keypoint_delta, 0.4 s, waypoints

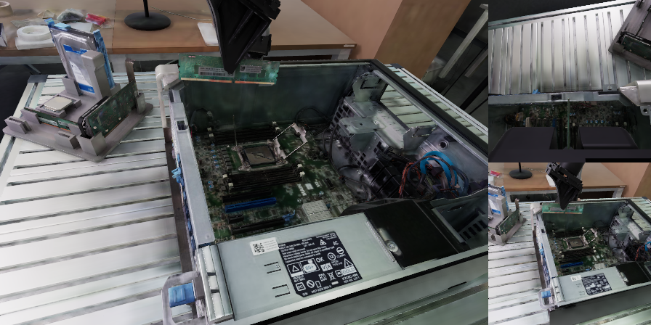R 3 157 331, -44 86 -27, -25 17 95, 0. Camera 398, 8 71 70, 99 -11 0

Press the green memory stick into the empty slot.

R554540475513514524514509515
